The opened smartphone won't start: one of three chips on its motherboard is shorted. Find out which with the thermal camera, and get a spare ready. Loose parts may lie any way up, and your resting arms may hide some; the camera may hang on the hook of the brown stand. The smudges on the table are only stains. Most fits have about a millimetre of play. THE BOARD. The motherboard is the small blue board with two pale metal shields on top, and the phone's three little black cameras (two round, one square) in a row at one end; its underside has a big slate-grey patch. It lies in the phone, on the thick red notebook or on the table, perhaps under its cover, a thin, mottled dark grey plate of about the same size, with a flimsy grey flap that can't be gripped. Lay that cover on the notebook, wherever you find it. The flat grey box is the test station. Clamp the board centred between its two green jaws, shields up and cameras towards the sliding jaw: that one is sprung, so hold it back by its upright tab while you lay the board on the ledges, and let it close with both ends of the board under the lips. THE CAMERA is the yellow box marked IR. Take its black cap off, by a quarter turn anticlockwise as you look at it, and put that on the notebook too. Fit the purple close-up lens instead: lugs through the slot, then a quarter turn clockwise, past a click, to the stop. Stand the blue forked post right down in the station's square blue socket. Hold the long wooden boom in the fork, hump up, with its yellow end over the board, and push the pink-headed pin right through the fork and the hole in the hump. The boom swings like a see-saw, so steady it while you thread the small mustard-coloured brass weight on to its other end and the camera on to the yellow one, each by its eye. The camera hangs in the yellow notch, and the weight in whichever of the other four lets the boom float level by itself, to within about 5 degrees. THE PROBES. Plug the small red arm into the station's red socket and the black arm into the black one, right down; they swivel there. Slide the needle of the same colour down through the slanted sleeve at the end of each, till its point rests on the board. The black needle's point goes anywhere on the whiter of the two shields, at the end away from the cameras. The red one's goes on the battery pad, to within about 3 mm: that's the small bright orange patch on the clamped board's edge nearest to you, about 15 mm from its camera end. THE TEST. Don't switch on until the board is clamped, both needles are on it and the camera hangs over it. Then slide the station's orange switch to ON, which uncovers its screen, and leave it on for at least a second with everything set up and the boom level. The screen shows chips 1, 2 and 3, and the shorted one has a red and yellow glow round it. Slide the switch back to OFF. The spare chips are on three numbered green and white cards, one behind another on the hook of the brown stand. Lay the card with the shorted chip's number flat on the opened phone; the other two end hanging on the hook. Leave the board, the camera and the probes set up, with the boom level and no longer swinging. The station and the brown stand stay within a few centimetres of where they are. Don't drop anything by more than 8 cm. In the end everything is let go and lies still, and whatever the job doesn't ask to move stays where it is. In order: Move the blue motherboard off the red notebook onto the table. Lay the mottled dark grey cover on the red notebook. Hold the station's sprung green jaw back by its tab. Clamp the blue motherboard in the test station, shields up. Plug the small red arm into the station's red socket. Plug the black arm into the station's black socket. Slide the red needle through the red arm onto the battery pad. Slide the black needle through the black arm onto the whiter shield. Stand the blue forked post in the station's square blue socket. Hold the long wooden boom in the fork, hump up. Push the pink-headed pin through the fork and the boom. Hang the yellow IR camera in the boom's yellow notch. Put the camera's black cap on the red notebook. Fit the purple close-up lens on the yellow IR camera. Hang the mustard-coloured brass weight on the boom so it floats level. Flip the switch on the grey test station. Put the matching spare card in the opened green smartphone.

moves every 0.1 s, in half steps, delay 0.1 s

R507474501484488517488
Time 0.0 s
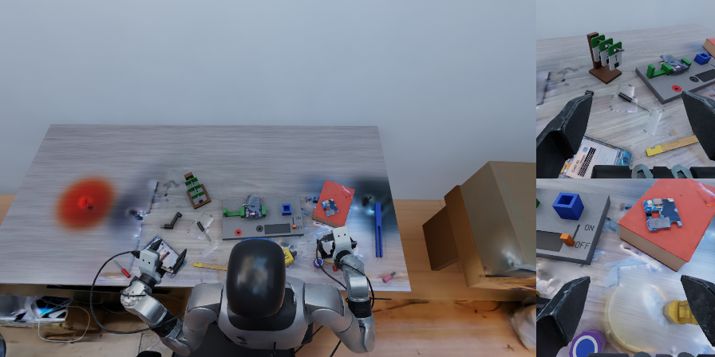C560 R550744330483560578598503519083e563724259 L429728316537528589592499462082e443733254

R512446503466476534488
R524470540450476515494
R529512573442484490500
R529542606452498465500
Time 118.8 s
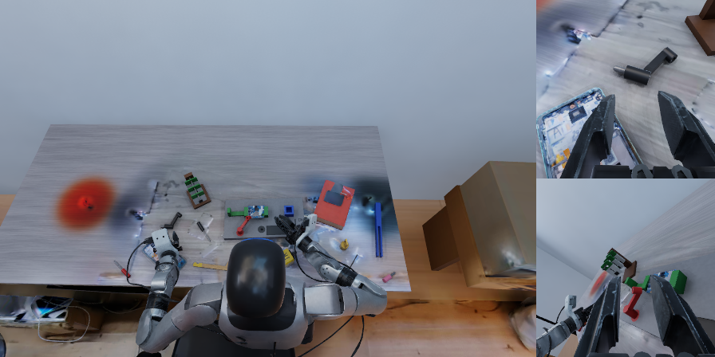C560 R508728342436502577550577539025e571718278 L412760336471552580595503532038e425718256

L496498500
L496498500
L496498500
L496498500
L496498500
L496498500
L496498500
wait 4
L501492526485522496494
L504484554472542493494
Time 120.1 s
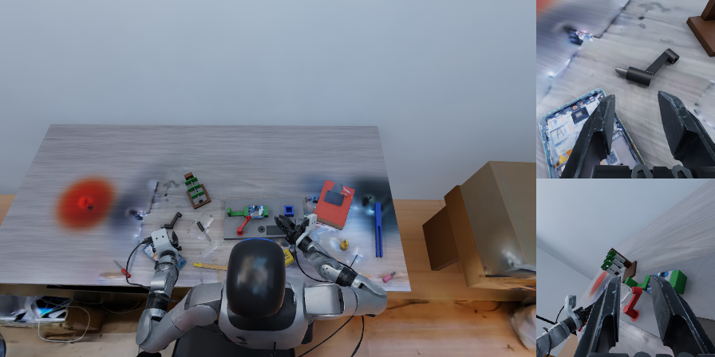C560 R508728342436502577550577539025e571718278 L411759337473553580596506529036e423715260

L505478560461554492500
L503482547456552492500
L501494524452552497500
L497502508451550499500
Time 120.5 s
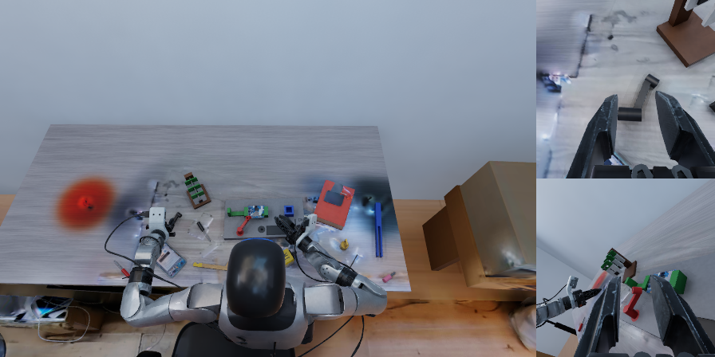C560 R508728342436502577550577539025e571718278 L412751349502570572599507491033e417705275

L493528481447550506500
L490552461442548508500
L486552458457528508500
L483532470476510505500
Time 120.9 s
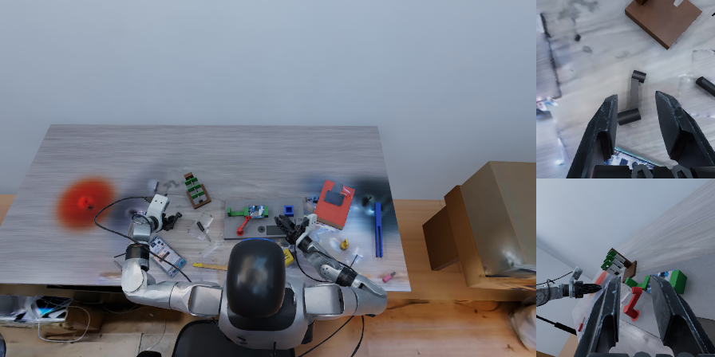C560 R508728342436502577550577539025e571718278 L411752348517584551593504463033e417700285

L491516482489500501500
L498504496
hold
hold
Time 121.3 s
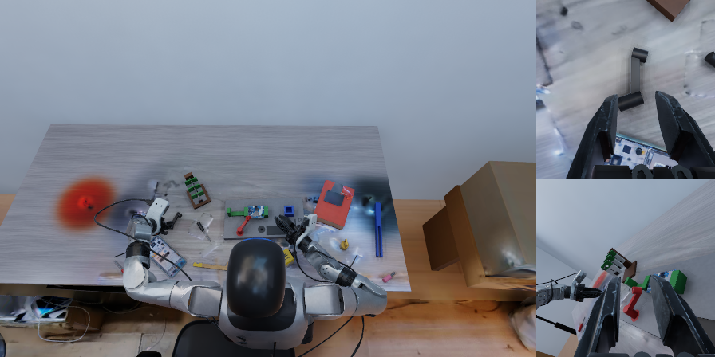C560 R508728342436502577550577539025e571718278 L410755344517588544592502461033e417700287

hold
L502510508
L504522513
L503528516
L500524513
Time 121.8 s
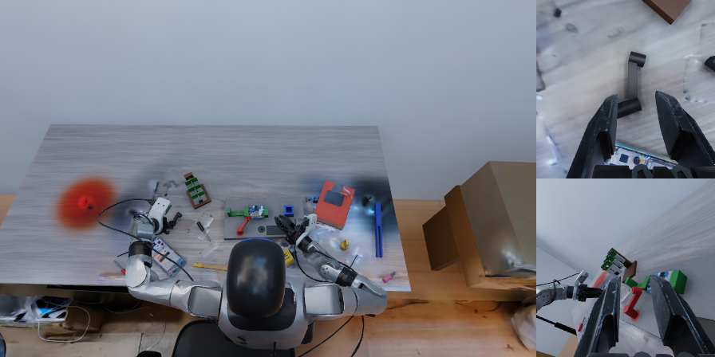C560 R508728342436502577550577539025e571718278 L411758346518588544592501461033e418702289

L498520510
L496510506
L498508505
L501508506
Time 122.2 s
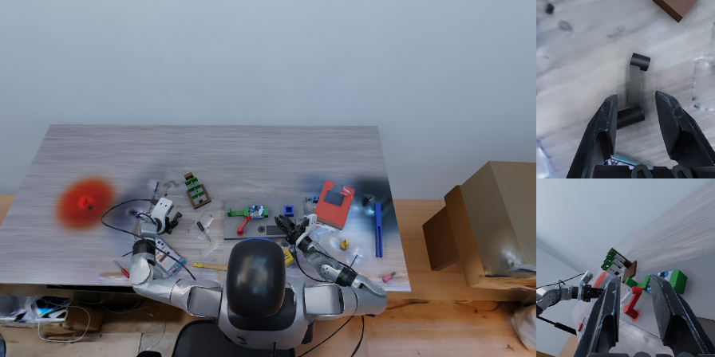C560 R508728342436502577550577539025e571718278 L411761347517588544592501461033e419705290

L502510508
L500508509
L499508507
L501510506
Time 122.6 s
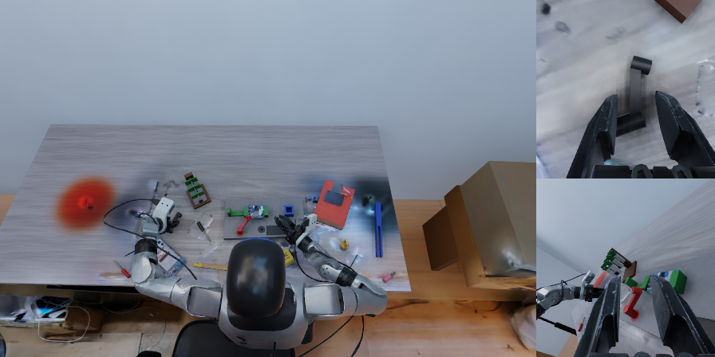C560 R508728342436502577550577539025e571718278 L412763348517588544592501461033e420706291

L500506504
L500502504
hold
hold
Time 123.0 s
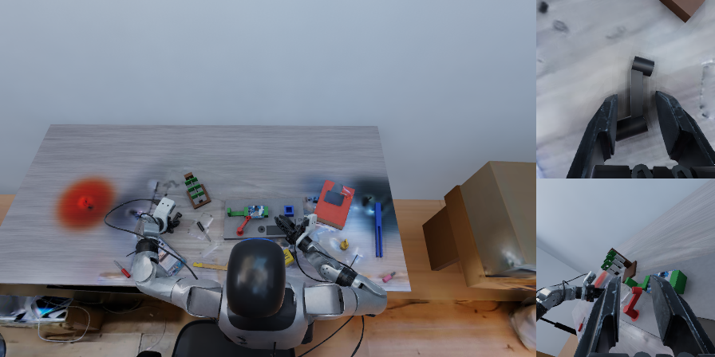C560 R508728342436502577550577539025e571718278 L412764348517588544592501461033e420707292

hold
L501500502500502500467
L501500502502502499467
L500500500500500500482
L500500500500500500490
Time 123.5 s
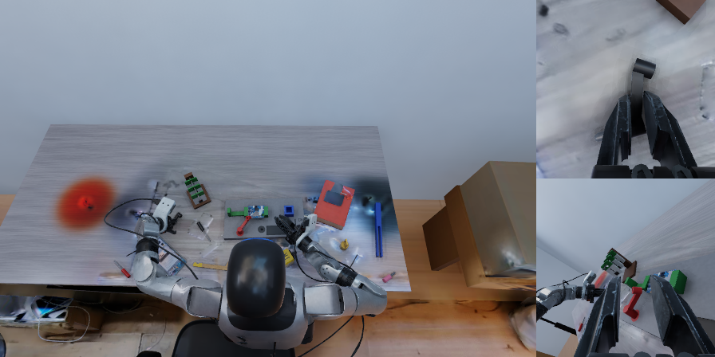C560 R508728342436502577550577539025e571718278 L412764349517588544592502461011e420707292

L499500498500500500490
L500500500500500500490
R458502496512500479510 L500484500
R416504492526500456510 L499466498
R385504487536496442506 L503452501
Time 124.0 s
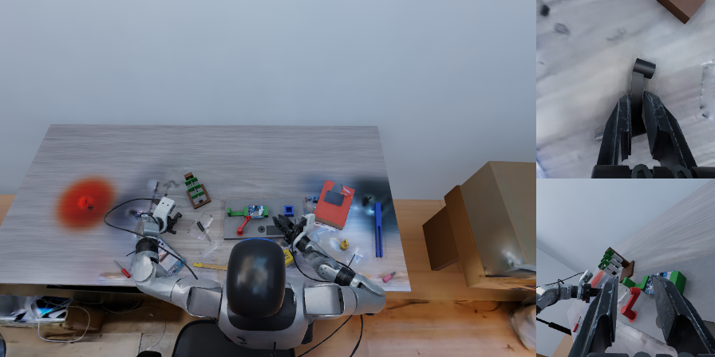C560 R504728343437504578555572541031e569720280 L411763348516589544592502461010e420706292

R383512483537496435500 L504446505
R386516484537498435500 L555438494508502470490
R388522485537500433500e409528560 L603430483515504444490
R431522491522502454500e438518532 L644428481515506426490
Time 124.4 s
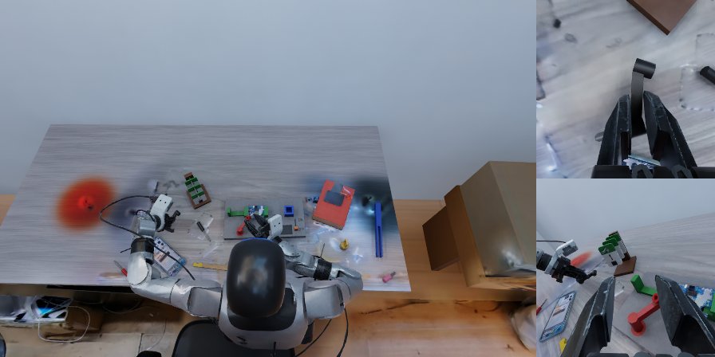C560 R479728340437509577575533557035e556727292 L417755345527586544591492460010e418702288

R473518495510502475500 L659422494517508421490
R502512499502502490500 L661428498511510421490
R499504498 L658436497505512424490e510552497
R499504498 L657438504500516422490e521564521
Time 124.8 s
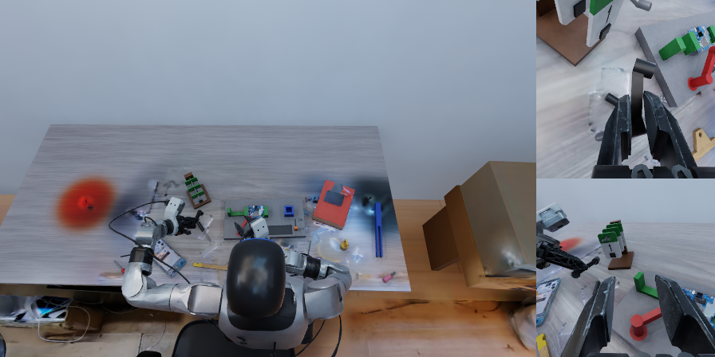C560 R476730340439512578579523558035e551728295 L442747343560566546580459456010e417703284

L648436508496518422490
L634420524496522422490
R498502496 L625418528493524421490
R496500497 L576444519495516449490
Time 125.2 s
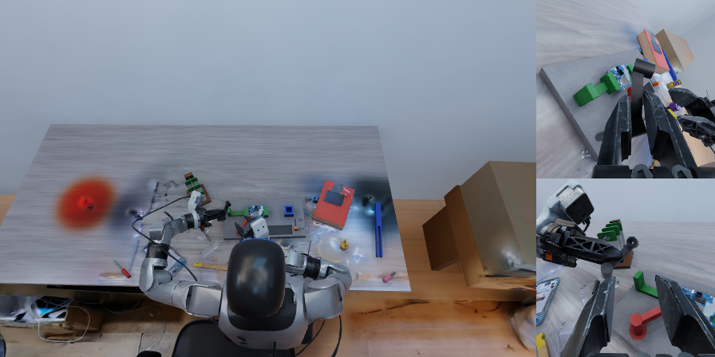C560 R476730340439512578579522558035e551728295 L468734347588531537547428449010e422714290

L530476503495508476490
L505492496497504493490
L505490496499504494490
L505488497
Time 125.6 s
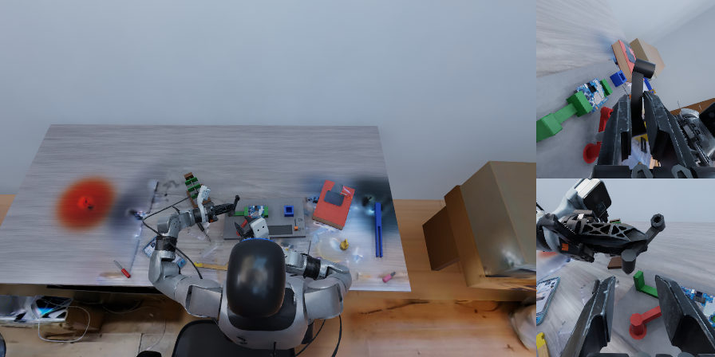C560 R476730340439513578579522558035e551728295 L474731349593518532533420450010e426716295

L505490497
L504490498
L504488498
L504490498
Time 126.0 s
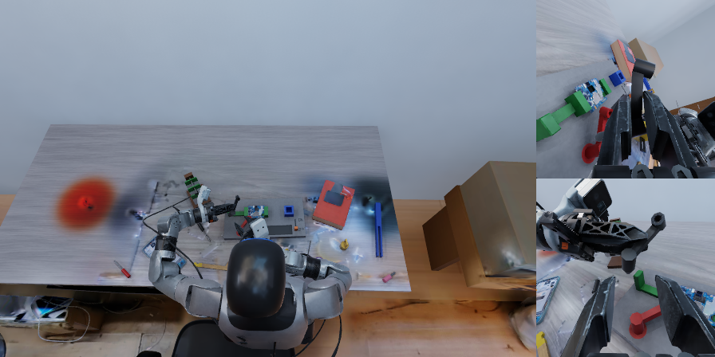C560 R475730340439513578579522558035e551728295 L475731349593518532533420450010e426716295

L505490497
L504490498
L504490498
L504490498
L504490498
L504490498
L504490498
L504490500
L504492500
L502496499
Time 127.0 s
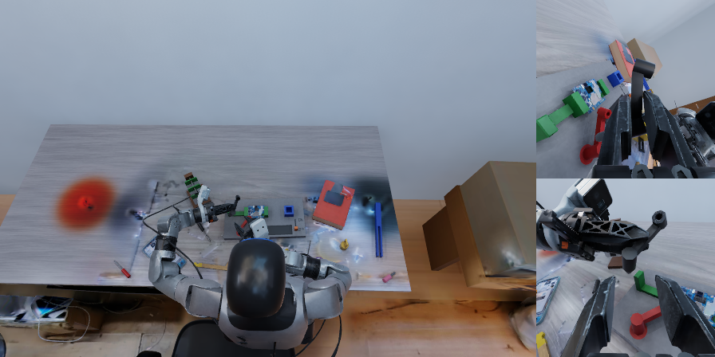C560 R475730339439513578579522558035e550728295 L475730348593517532532420449010e426716295

hold
hold
R488504508503502501500
R477510518505504502500
R475512526505504502500
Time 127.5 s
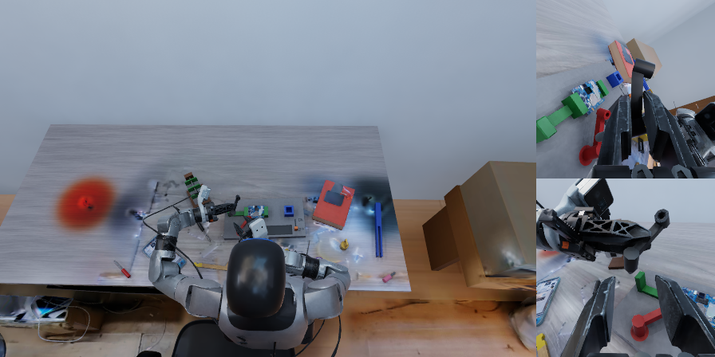C560 R474730340439512579579522558035e549729295 L475729348593517532532420449010e426716295

R481510525
R485508520
R494504514
R495502513
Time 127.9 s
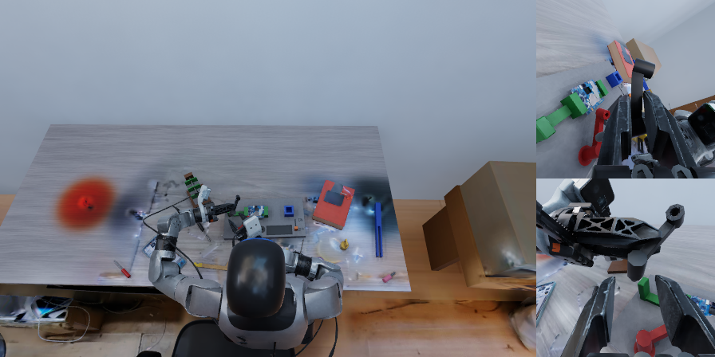C560 R470732343440510579579521557035e544730296 L475729348593516532531420449010e426716295

R494500514
R490500516
R493500517
R493502517
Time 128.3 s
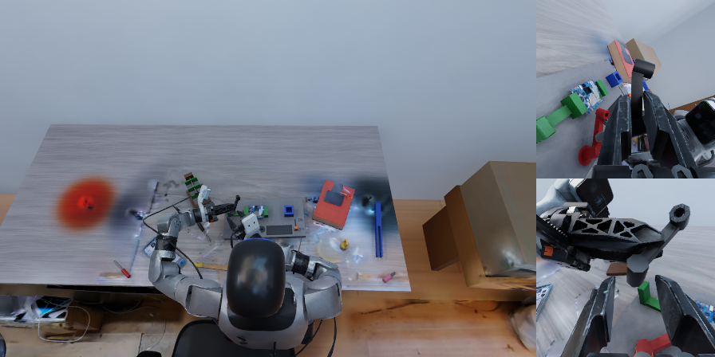C560 R468732345440510579579520557035e543729297 L475729348594516532531420449010e426716295

R494502512
R499500507
R502498504
hold
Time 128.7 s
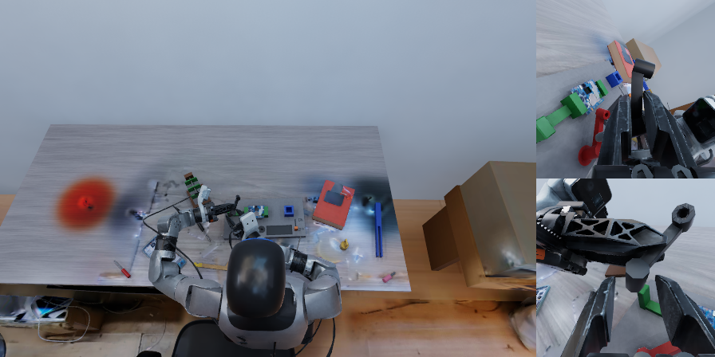C560 R468732347440510580580520557035e541729298 L475729348594516532531420449010e426716295

hold
R501498502499500503465
R501498502499500503465
R501498502499500503480
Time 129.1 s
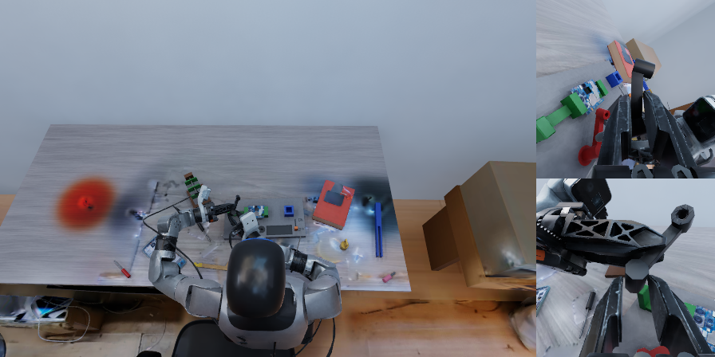C560 R468732347440510579579520557017e541729298 L475729348594516532531420449010e426716295

R501498502498500501484
R501500502498500501484
R501500502500500500484
hold
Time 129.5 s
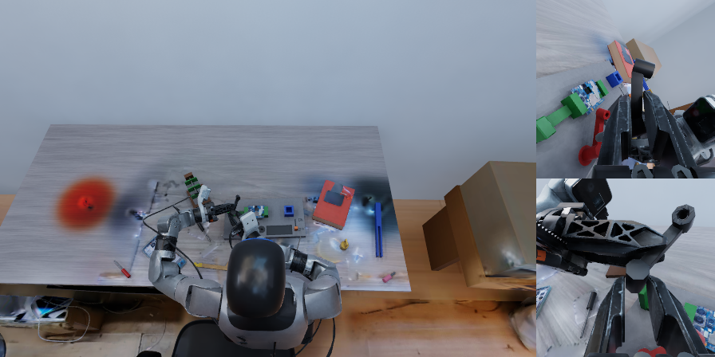C560 R467732347440510579579521558017e541729298 L475729348593516532531420449010e426716295

hold
L500500500500500500516
L500500500500500500516
L500500500500500500513
hold
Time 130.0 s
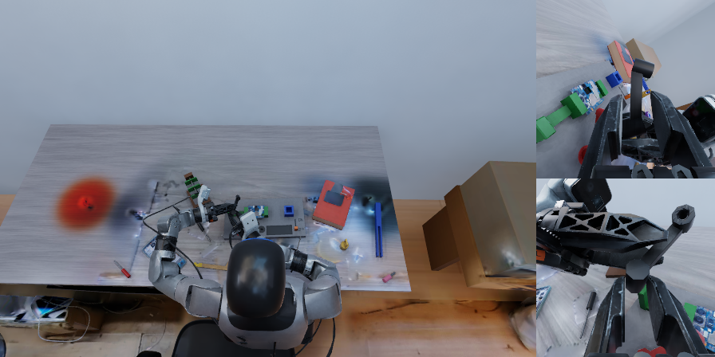C560 R468732347440510579579521558017e542729298 L475729348593516532531420449024e426716295

hold
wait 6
R530504494499490480490 L487498495
R562508486496478460490 L473496491
R588512475489472450490 L463496487
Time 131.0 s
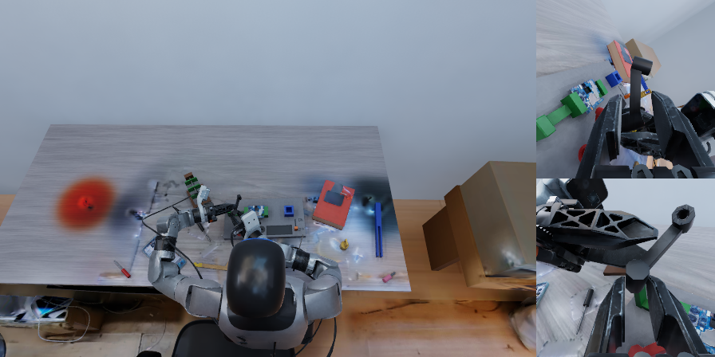C560 R474734348439517577579510560017e548725299 L473729347594516531531420448025e425715295

R589516464481470451490 L459496489
R583546464474480459490 L457496490
R574570464471488467490 L457496490
R542562477481496483490e522500476 L471500494
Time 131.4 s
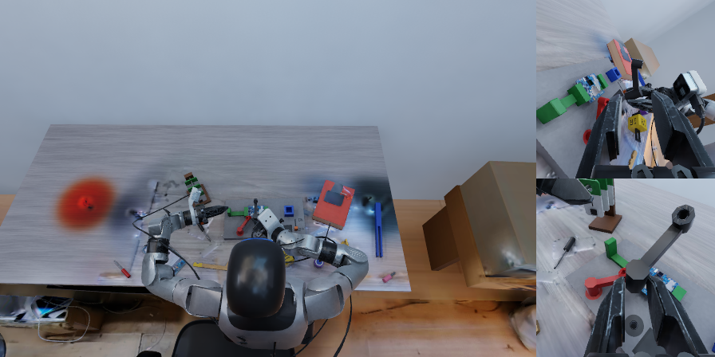C560 R488739343436540566572499570017e561716301 L467727345594515531530420448025e423713293

R520544490491498491490e506512479 L486502498
R504530500 L494504501
R507526510 L494504501
R507518505 L496504502
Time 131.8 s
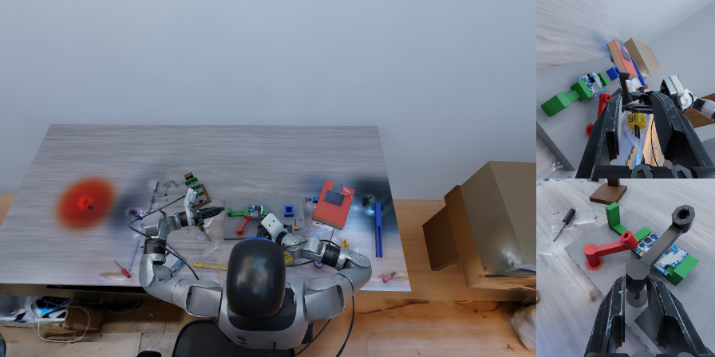C560 R491747341437548561570501571017e563717298 L465727344594515531530420448025e422712292

R504510503 L495504503
R505504502 L495504503
R505504502 L496504502
R503504501 L496504502
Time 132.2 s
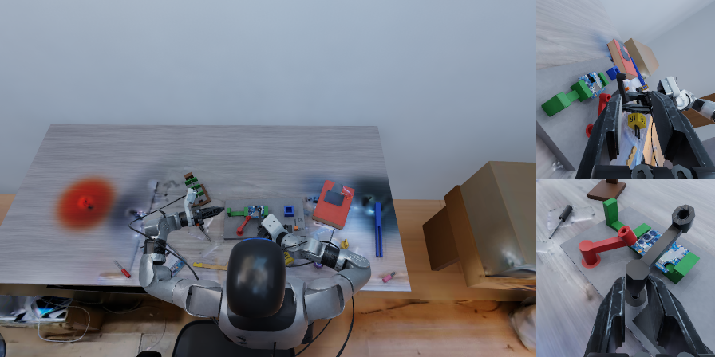C560 R491748341437548561570501571017e563718297 L465727344594515531530420448025e422712292

R505504502 L496504502
R505504502 L496504502
R505504502 L496504502
R505504502 L496504502
R505504502 L496504502
R505504502 L496502502
R505504502
R504502503
hold
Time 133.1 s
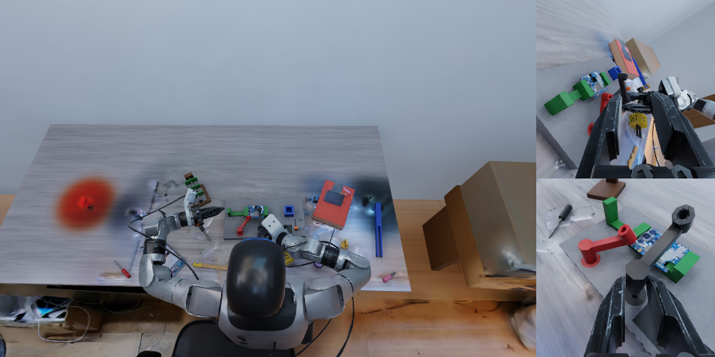C560 R491748341437548561570500571017e563718297 L464728345594516532531420449025e422711292

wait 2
R504506503
R504512505
R502510504
R498506501
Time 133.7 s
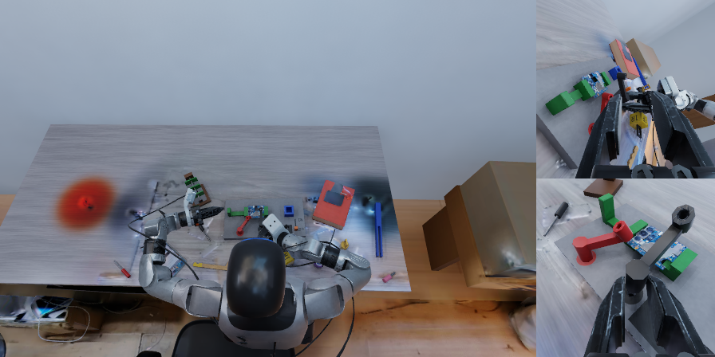C560 R492749342438548562571500571017e563718297 L464728345593516532531420449025e422711292

R496502497
hold
R496500497
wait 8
R499500498
hold
hold
hold
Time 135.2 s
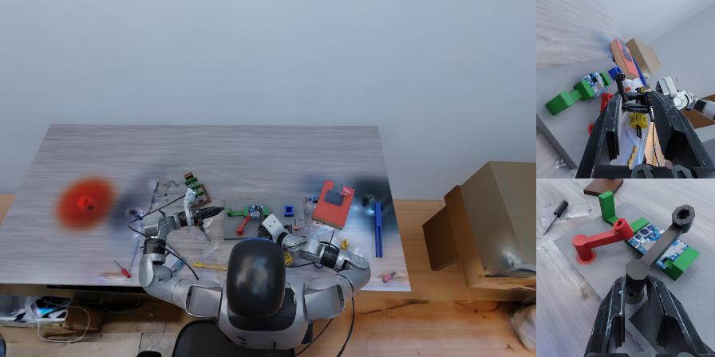C560 R492750341438548562570500571017e563718297 L464728345593516532531420449025e422711292

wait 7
R500500500499500503490
R498500501500500504490
R498502501
R502504504
R504506503
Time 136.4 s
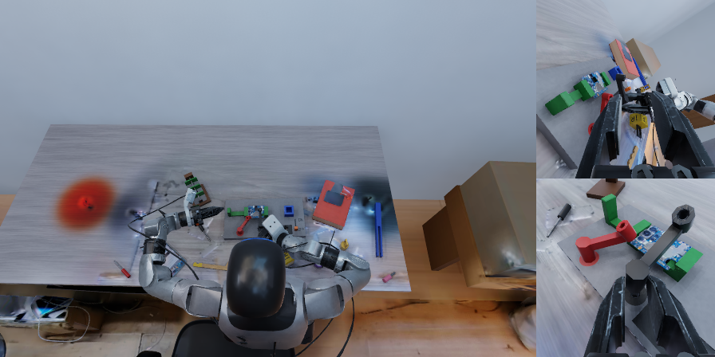C560 R491750341436547562570502571017e563719296 L464728345593516532531420449025e422711292

R504508503
R503508501
R503508501
R501508502
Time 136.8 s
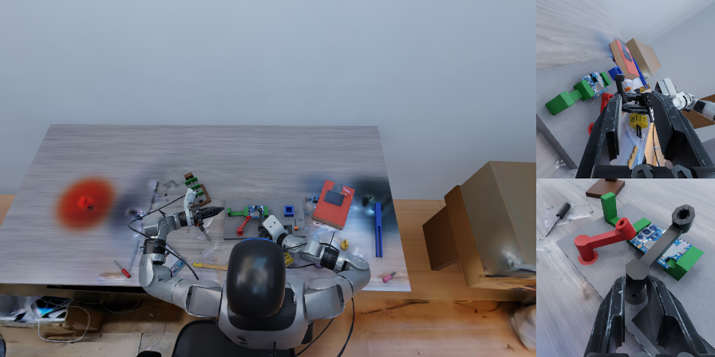C560 R491750341436546562570502571017e563719296 L464728345593516532531420449025e422711292

R502508504
R504508503
R503508501
R503510501
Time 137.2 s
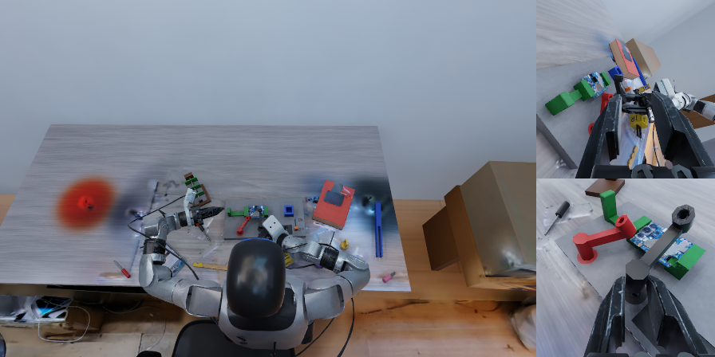C560 R491751341436546562570502571017e562719296 L464728345593516532531420449025e422711292

R503514501
R503518501
R500500500500500500490
R500500500500500500490
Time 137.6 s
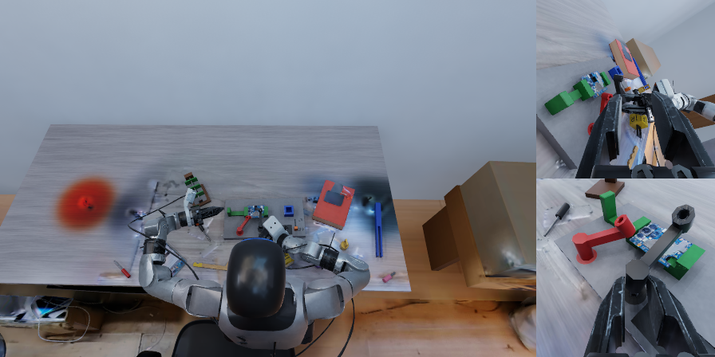C560 R491751341436545562570502571017e562720295 L464728345593516532531420449025e422711292

hold
hold
hold
R499492498499500498490
R501484497
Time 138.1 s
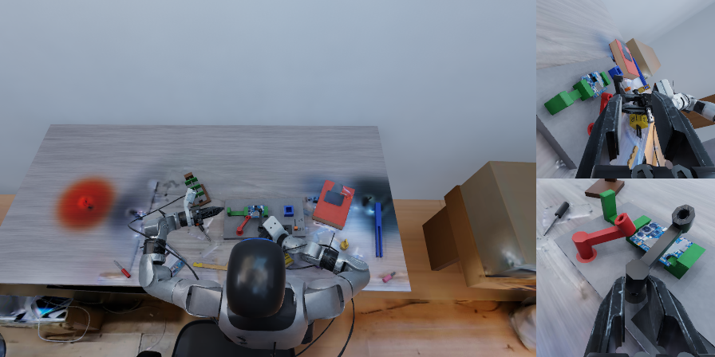C560 R491751341436545562570501571017e562720295 L464728345593516532531420449025e422711292

R501486497
R505494502
R504500505
R504500505
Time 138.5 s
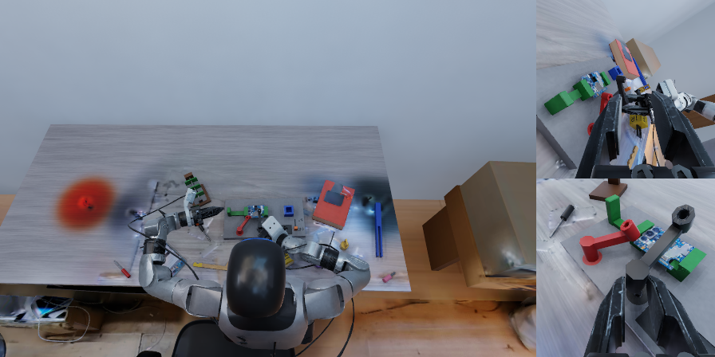C560 R491749340436545562570501572017e563719296 L464728345593516532531420449025e422711292

R504500505
R504498505
R504498505
R504500505
R504500505
R504500505
R504500505
R504500505
R504500505
R504500505
R504500503
R504500503
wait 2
R501502502
R500502504500502500490
R500502504
hold
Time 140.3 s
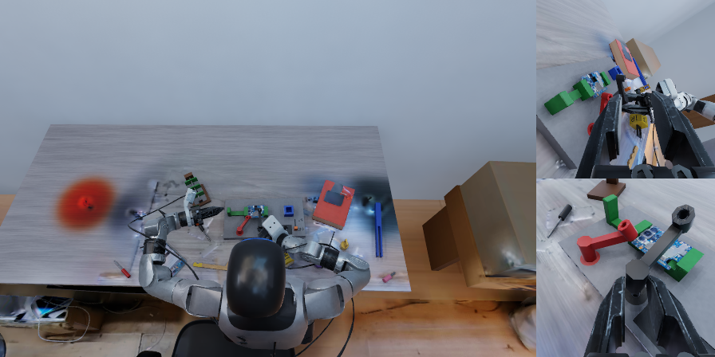C560 R491750341436546562570501571017e563719296 L464728345593516532531420449025e422711292

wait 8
R502500499497500499490
R504500498496498497490
R504502498
R503502496
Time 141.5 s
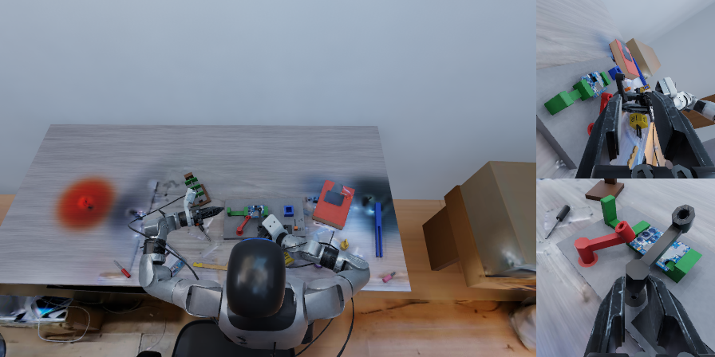C560 R491750342437547562571501571017e562719296 L464728345593516532531420449025e422711292

hold
hold
hold
hold
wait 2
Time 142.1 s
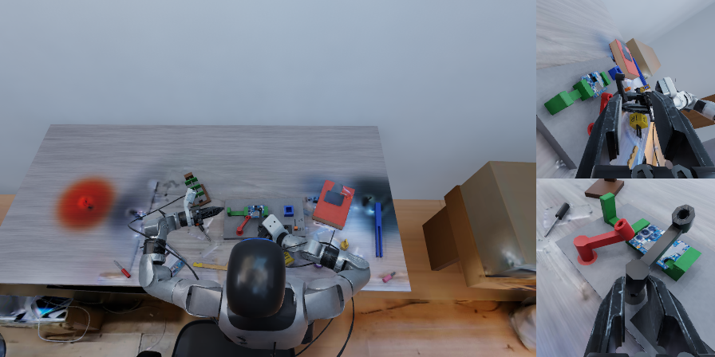C560 R491750341437547562570501571017e563719297 L464728345593516532531420449025e422711292

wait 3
R499500498
R499502498
R500504500
R500506500
R500508500
R500508500
R499510498
R501510497
